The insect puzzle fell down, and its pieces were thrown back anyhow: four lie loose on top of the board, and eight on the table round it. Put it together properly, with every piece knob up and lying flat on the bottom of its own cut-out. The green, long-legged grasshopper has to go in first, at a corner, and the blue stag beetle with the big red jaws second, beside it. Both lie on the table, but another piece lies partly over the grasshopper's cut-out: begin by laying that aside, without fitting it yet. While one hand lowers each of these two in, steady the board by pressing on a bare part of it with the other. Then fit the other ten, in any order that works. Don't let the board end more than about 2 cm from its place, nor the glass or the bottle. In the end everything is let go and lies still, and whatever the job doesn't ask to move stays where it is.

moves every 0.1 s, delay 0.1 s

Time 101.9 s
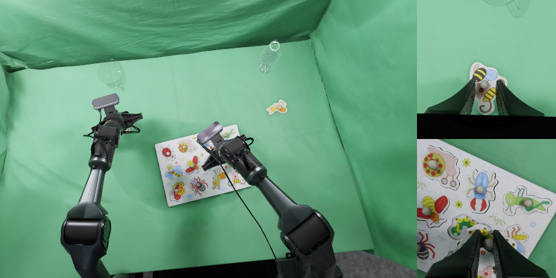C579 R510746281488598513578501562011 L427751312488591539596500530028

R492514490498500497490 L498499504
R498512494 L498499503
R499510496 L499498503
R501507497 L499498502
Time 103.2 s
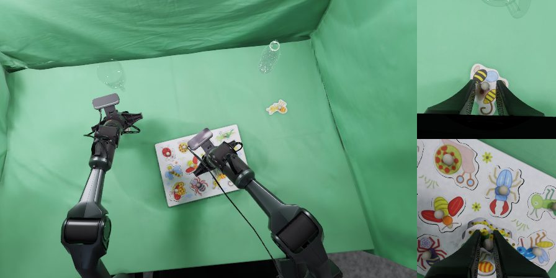C579 R506751278490599511578501563011 L427751313487591540596501529028

R503502499 L500498502
L500498502
L500498502
L500498502
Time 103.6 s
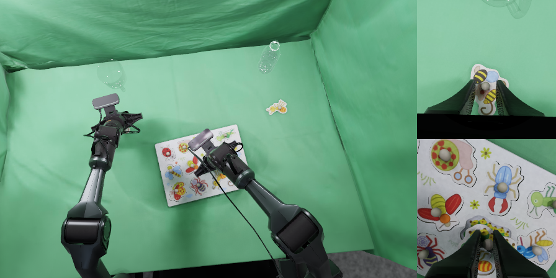C579 R507751277491599511578500563011 L427751313487591540596501529028

R498504500 L500498502
R497508501 L500498501
R497510501
R497509501
R498506501
R498505500
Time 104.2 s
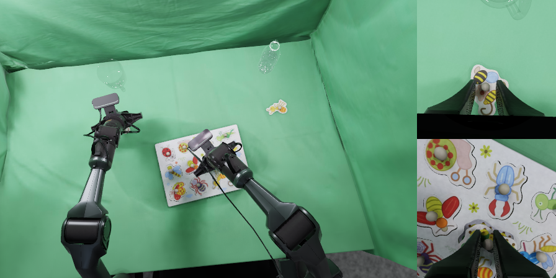C579 R506754278491599511578500563011 L427751313487591540596501529028

R499504500
R499504500
R499503500503500502490
R498503500505500504490
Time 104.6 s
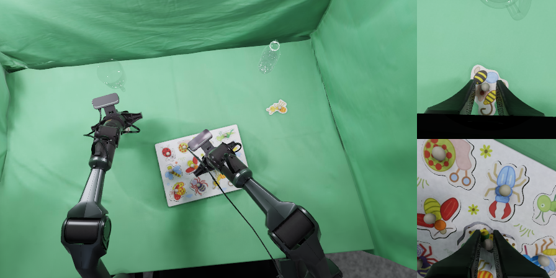C579 R506755278491599511578500563011 L427751313487591540596501529028

R499503500507500506490
R499503500507500506490
R498503500507500506490
R499503500507500506490
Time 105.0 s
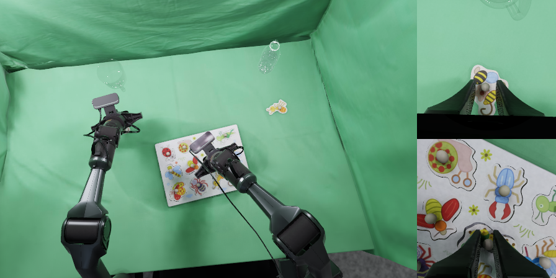C579 R506755278485597519578500562011 L427751313487591540596501529028

R498503500507500506490
R498503500507500506490
R498503500505500504490
R499503500
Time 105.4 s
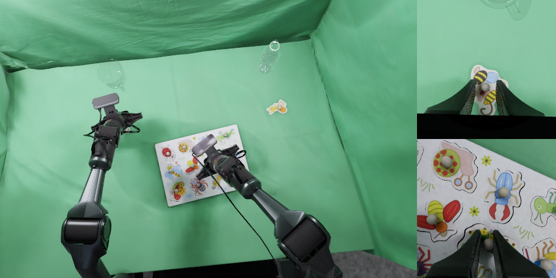C579 R505755278479594526578500562011 L427751313487591540596501529028

R499503499
R500503499
R500503499
R500503499
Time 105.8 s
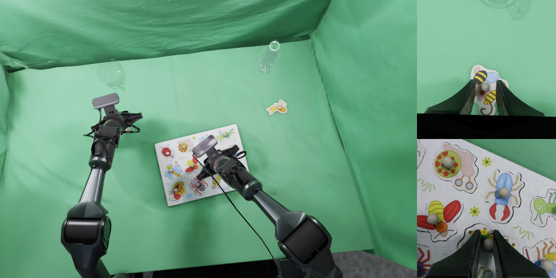C579 R505755278478594528578500563011 L427751313487591540596501529028

R500503499
R500503499
R500503499
R500503499
R500503499
R500503499
R500503498
R500503498
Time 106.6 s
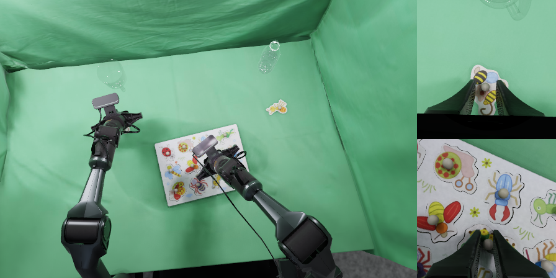C579 R505755278478593528578500562011 L427751313487591540596501529028

R500502498
R499501497498500499490
R498501496
R498502495
R498502495
R498503494
R499503497
R501502499
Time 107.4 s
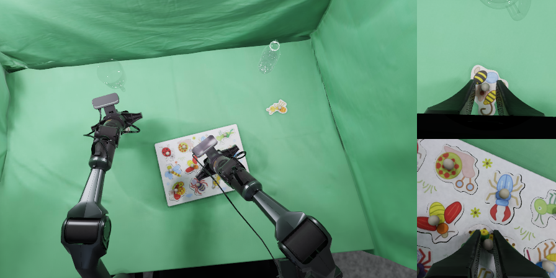C579 R505755278478593528578500562011 L427751313487591540596501529028

R501502499
R501502499
R501502499
R501502499
R501502499
R501502499
R501502499
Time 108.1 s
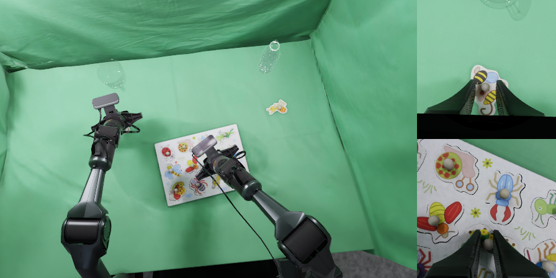C579 R505755278478594528578500562011 L427751313487591540596501529028

R501502499
R501502498
R501502499
R501502499
R501502499
R501502499
R501501499502500502490
R500500499504500505490
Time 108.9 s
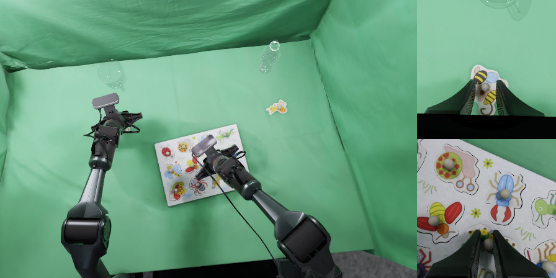C579 R504755278478594527578500562011 L427751313487591540596501529028

R501500498505500506490
R502501497505500506490
R503501497503500504490
R503502496
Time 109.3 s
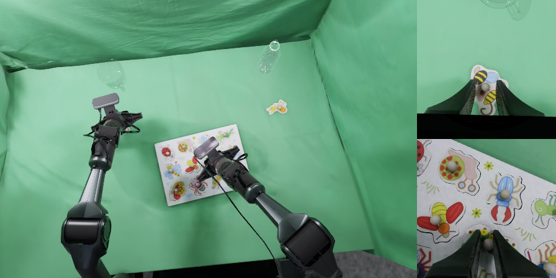C579 R504755278473591532578501563011 L427751313487591540596501529028

R503503496499501500490
R504504496498501498490
R504504496496501496490
R503504497495501495490
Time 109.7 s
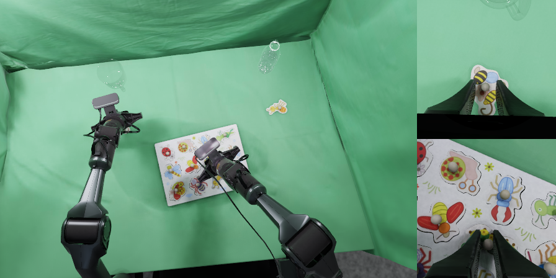C579 R504755278472590532578502563011 L427751313487591540596501529028

R503504498495501495490
R503505498495501495490
R502504498496501496490
R501502499497500497490
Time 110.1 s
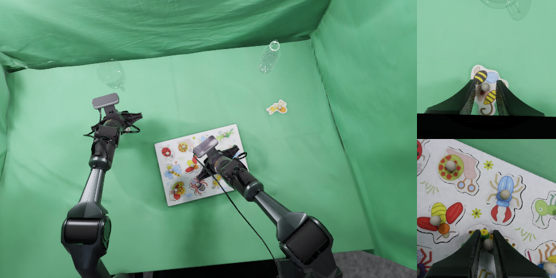C579 R504755278476593528578502562011 L427751313487591540596501529028

R502503499498500497490
R502503499
R502503499
R502503498
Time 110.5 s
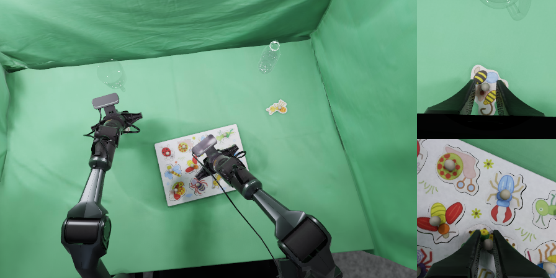C579 R504755278477594527578502562011 L427751313487591540596501529028

R502503498
R502503499
R502503499
R502503499
R502503499
R502503499
R502502499
R502502499
R502502499
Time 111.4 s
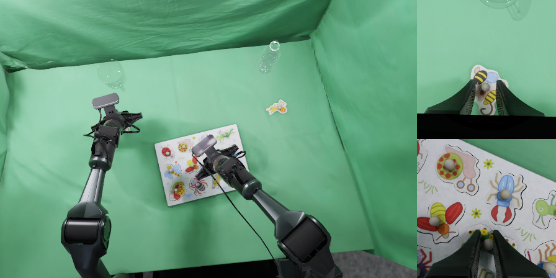C579 R504755278477594527578501563011 L427751313487591540596501529028

R502499499
R502495499
R502487499
R502479500
R504471502496500497490
R504462506493500495490
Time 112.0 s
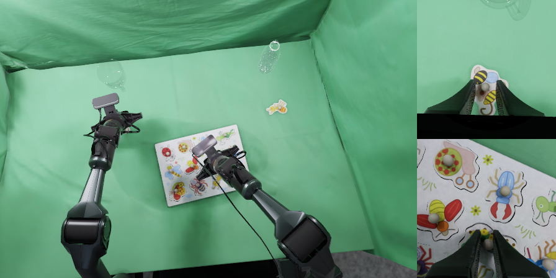C579 R505755277480595524578501562011 L427751313487591540596501529028

R504469509491500494490
R506481511491500493490
R502494506494500496490
R496498502
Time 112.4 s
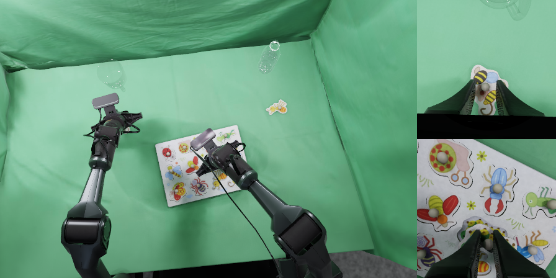C579 R508752278492599509578500562011 L427751313487591540596501529028

R491496501
R489492502503499504490
R489488504504499504490
R490486505504500504490
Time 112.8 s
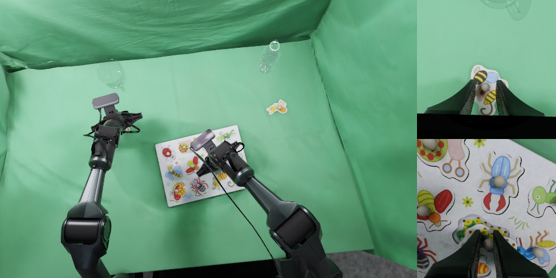C579 R508755276494600507578500563011 L427751313487591540596501529028

R491485506504500505490
R492485507504500505490
R492485507505500505490
R492485507505500505490
R492485507504500504490
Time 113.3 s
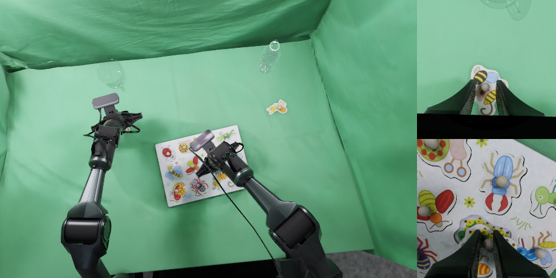C579 R508755276494600507578500562011 L427751313487591540596501529028

R492485506504500504490
R492485506504500504490
R492485506504500504490
R492485506504500504490
R492485506504500504490
R492485506504500505490
R493478506504500505490
R495472506504500504490
R496469506504500504490
R496468506503500504490
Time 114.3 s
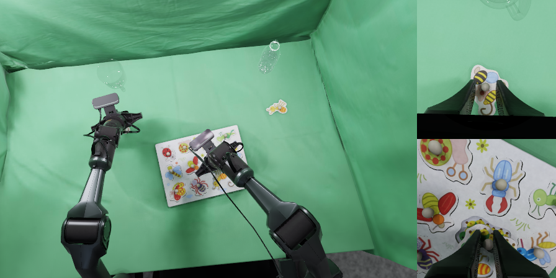C579 R508753277493599508578500562011 L426751313487591540596501529028

R496477504503500503490
R496486504503500503490
R495492504503500503490
R495495503503500503490
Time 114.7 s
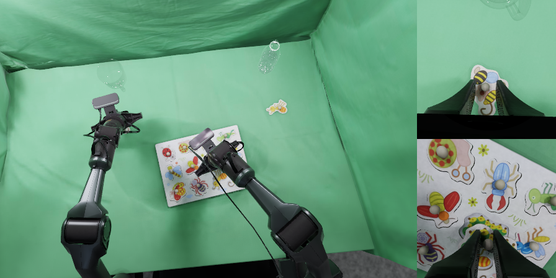C579 R508750277493599508578500562011 L426751313487591540596501529028

R495497503503500503490
R495499503503500503490
R495499503503500503490
R495498503503500503490
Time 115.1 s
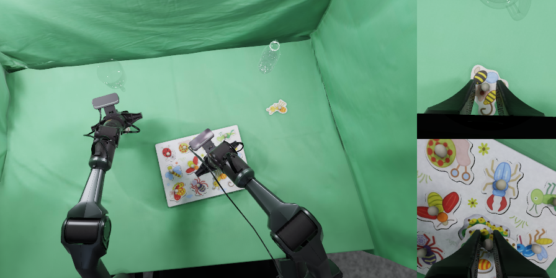C579 R507752277493599508578501562011 L426751313487591540596501529028

R495496503502500503490
R495494503502500503490
R496492504503500503490
R496491504503500503490
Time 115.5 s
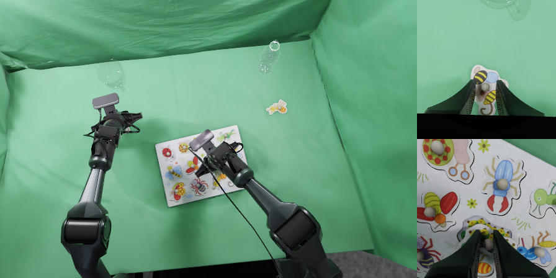C579 R507754276493599508578501562011 L426751313487591540596501529028

R496491504503500503490
R495490504503500503490
R495490504503500503490
R495490504503500503490
R495490504503500503490
R495490504503500503490
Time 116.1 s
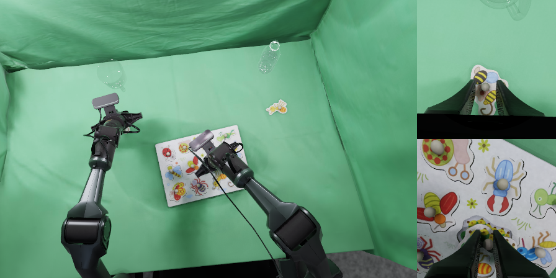C579 R507754276493599508578501562011 L426751313487591540596501529028

R496491503502500503490
R496491503502500503490
R497491503502500503490
R495494502502500503490
R494498501502500503490
R495500501502500503490
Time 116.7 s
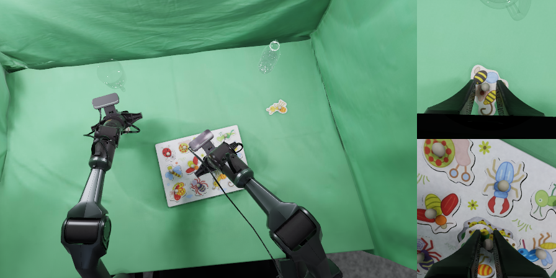C579 R507754277492599509578501562011 L426751313487591540596501529028

R495501501
R496501502
R497501502
R497500502
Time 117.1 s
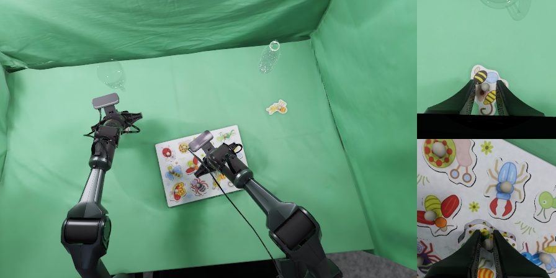C579 R506755277491599509578501562011 L426751313487591540596501529028

R497501502
R497502502503500503490
R497502502506500505490
R497502502507500506490
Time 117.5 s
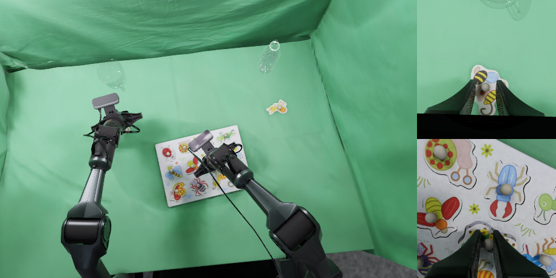C579 R506755277490599511578501562011 L426751313487591540596501529028

R497502502508500507490
R498502501508500507490
R498501501508500506490
R498501501508500506490
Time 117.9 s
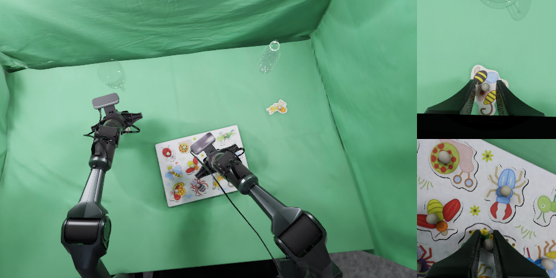C579 R506756277483597519578502562011 L426751313487591540596501529028

R498500500508500506490
R499500500505499504490
R499499500503499502490
hold
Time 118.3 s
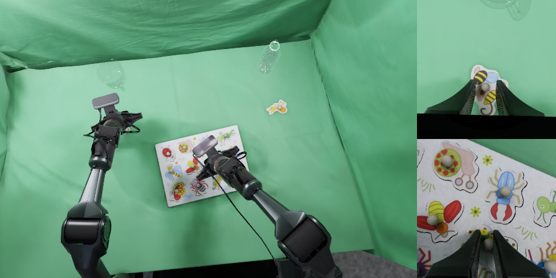C579 R505756277478594525579502561011 L426751313487591540596501529028

hold
hold
R500500500501499501518 L499505500
R501501500501499501517 L498509500
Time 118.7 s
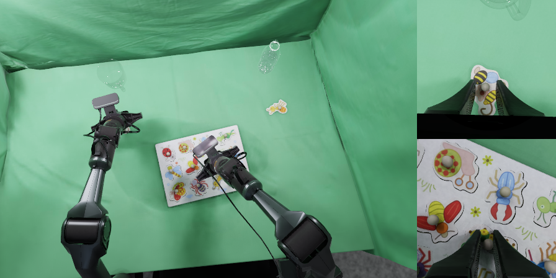C579 R505756277478594526579502562013 L427751313487591540596501529028

R501501500501499500512 L498512500
R502501500 L498514499
R502495500 L498515499
R502489500 L499515499
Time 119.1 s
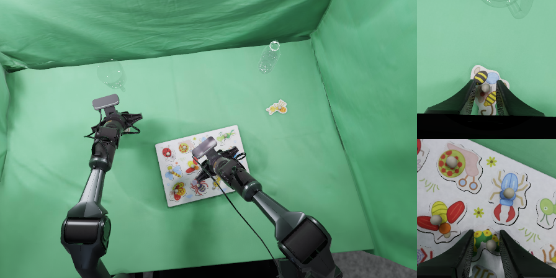C579 R504756277477594527578502563027 L426752313487590541596500529028

R506477503501502501500 L499514499
R509465506503503503500 L499513499
R528464523503509503500 L499512499499499500472
R548471539502515501500 L499511498499499500473
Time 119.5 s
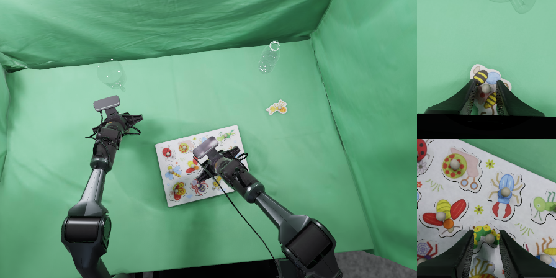C579 R507750278476593528579502561027 L426755313487590541596500529015

R564482549499520499500 L499507499498499500487
R568487553499521499500 L499506499498500500491
R569489554499521499500 L499502499498500500491
R570493554499521499500 L499497499498500500491
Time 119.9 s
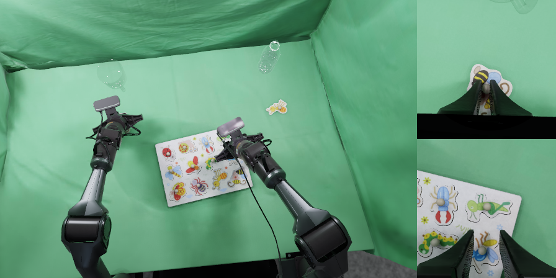C579 R528746294484594531591501541027 L426755313487590542596500529011

R571494553499520499500 L500489499
R571494553500520499500 L501482499
R570494552501519499500 L515473492498505499491
R570494551502518499500 L529466486498509499491
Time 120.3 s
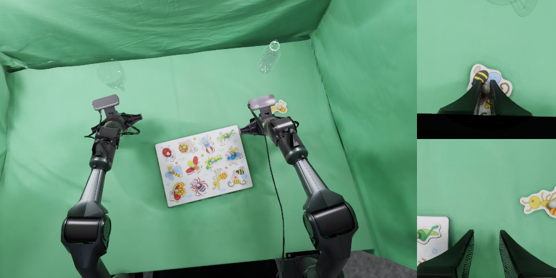C579 R548747309492594532598501522027 L426752312486590541596501529011

R559496542502515500500 L553475475496516498491
R548499534502511500500 L572489465495522498491
R526504520501507500500 L583501459493526499491
R509507510500503500500 L584505458493527499491
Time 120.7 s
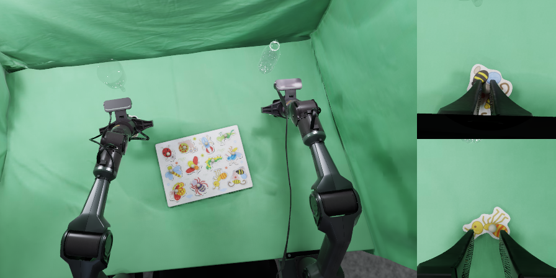C579 R567749323498594534600501505027 L445744303496592539600501508011

R500506504 L583502459494526499491
R497502504 L582501459495526499491
R497497504 L581501458495526500491
R498494505 L580502457494526501491
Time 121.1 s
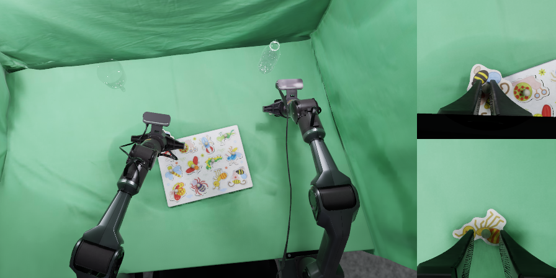C579 R566753323498595532600501504027 L472743291507593535598500478011

R500493505 L580502456493526501491
R501493504 L580502456493526502491
R502493504 L581501457494526502491
R501493504 L580504457494526502491
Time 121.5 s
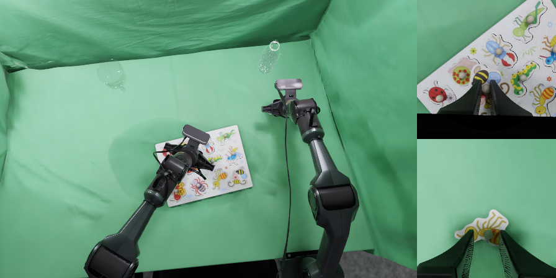C579 R566753323498595532600501504027 L498743278515595527587501451011

R501493504 L578505456494526503491
R501493504 L577505457494526503491
R501493504 L565507462494522503491
R502493504 L553510467495518503491
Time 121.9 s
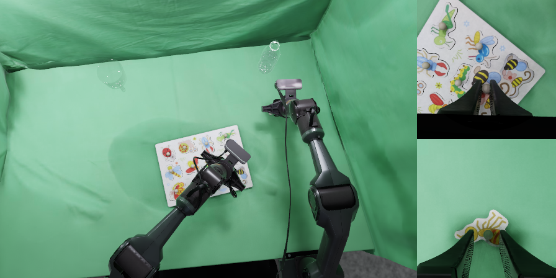C579 R566753323498595532600501504027 L523743266519596519570500428011

R501494504 L529515481496511503491
R501494504 L510520493496506502491
R501494504 L500519499497502501491
R501494504 L497515502
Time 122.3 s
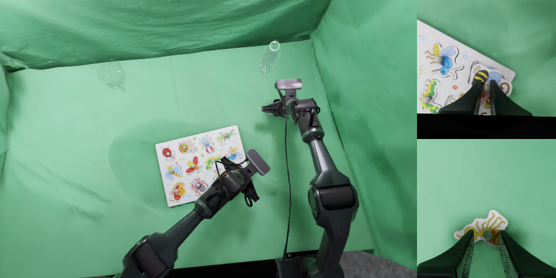C579 R566753323498595532600501504027 L530746262518597515563500422011

R501494504 L498511501
R501494504 L500508500
R501494503 L501507498
R501494503 L502506498
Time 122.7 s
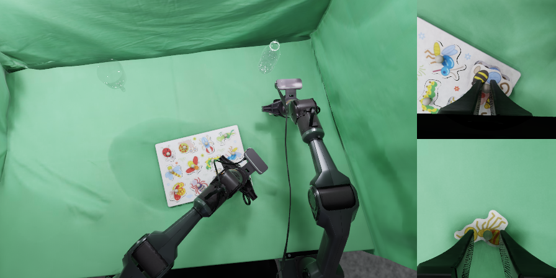C579 R566753323498594533600501504027 L529748263518597515563500422011

R500495503 L502506498
R500495503 L501506498
R501495503 L501506498
R501495503 L501506498
R501495502 L502506498
R500495502 L502506498
R500496502 L501506498
R500496502 L501506498
R501495502 L501506498
R501495502 L501506498
R501496502 L501506498
R500496502 L501506498
R500496502 L501504499
R500496502 L500502500
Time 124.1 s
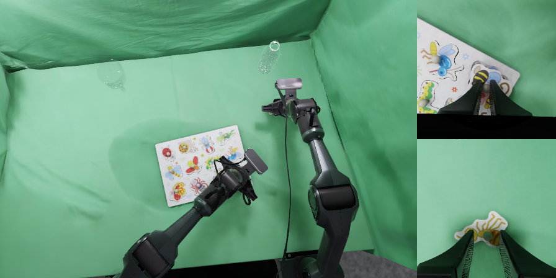C579 R566753324498594533600501504027 L529750263518597514563499422011

R501495502
R501495502
R501496502
R500496502 L500503499
R500496502 L500506499500501500491
R500496502 L500507499
R500496502 L500508500
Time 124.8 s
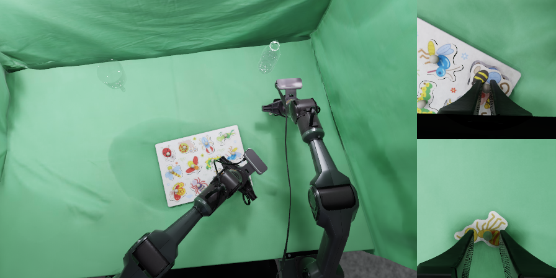C579 R566753324498594533600501504027 L529751263519597514562499422011

R501496502 L501507500
R501496502 L500506500
R500496501 L500505500
R500497501 L501504500
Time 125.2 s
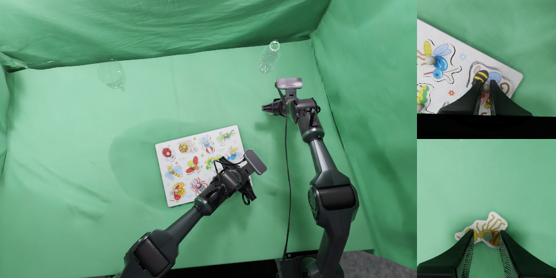C579 R566752324498594533600501504027 L529753263519597514562499422011

R500497501 L500504500502500498491
R500497501 L500505500503500496491
R500497501 L500506499505500494491
R500497500 L500505499505500494491
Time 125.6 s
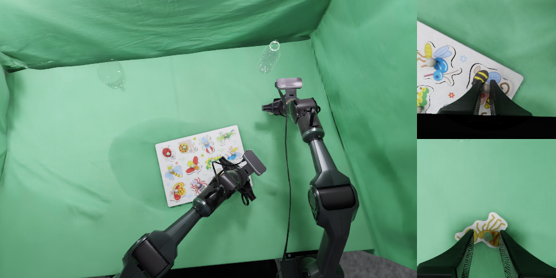C579 R566752324498594534600501504027 L530753263523596517562499421011

R500498500 L499505499506500494491
L499505498505500494491
L499504499505500494491
L499503499505500494491
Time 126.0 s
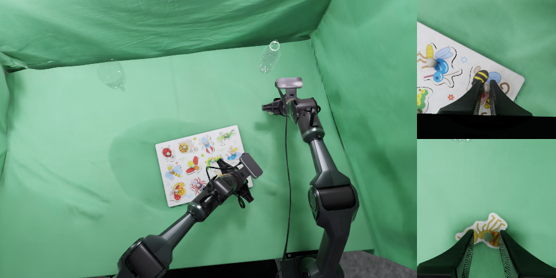C579 R566752324498594534600501504027 L529754263530592524562500421011

L500502499504500496491
hold
hold
L499501498
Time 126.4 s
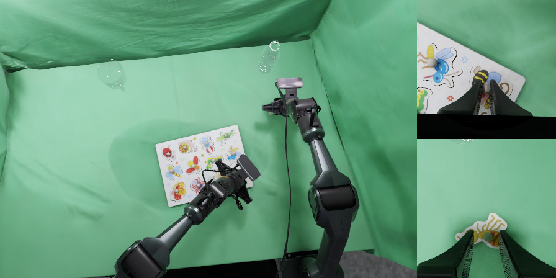C579 R566752324498594534600501504027 L529754263534590527562501421011

L499501498
L500501498
L499501498
L499501498
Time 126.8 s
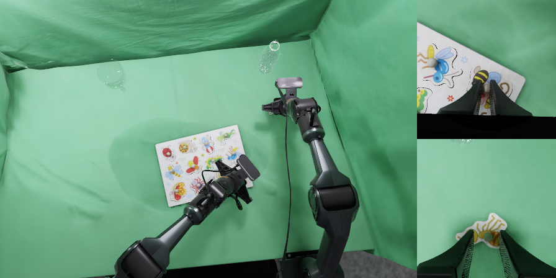C579 R566751324498594534600501504027 L529754263534590528562501421011

L499501498
L499501498
L500501498
L500501498
L499501498
R500505499 L500500500499501501519
R499509499 L501499501499501501519
R499512499 L501498501499500501513
R500514500 L501498502
R500514499 L502492502
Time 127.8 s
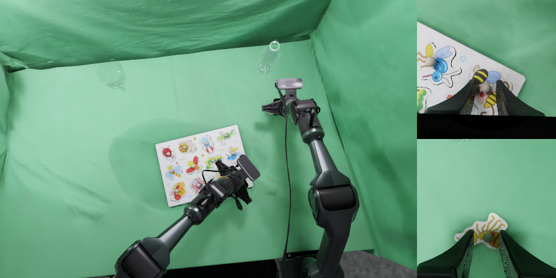C579 R566753324498594535600501504027 L529754263533590527561501421028

R500515499 L501486502
R500515498 L500474502502500498500
R500515498 L499462502504500496500
R500513497499500499473 L487444501506498495500
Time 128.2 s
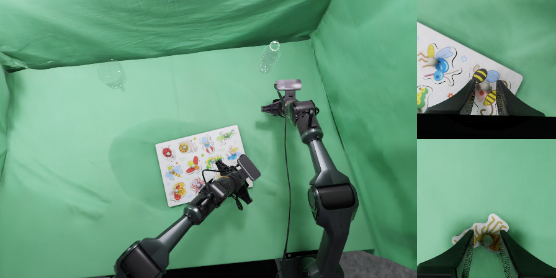C579 R566755324498594535600501504027 L529751263534590527562500421028

R500511497499500499473 L473435498506496494500
R499507498499500500487 L450445493503492498500
R499505498498500500490 L433459490500488501500
R500500498498500500490 L421479487496485504500
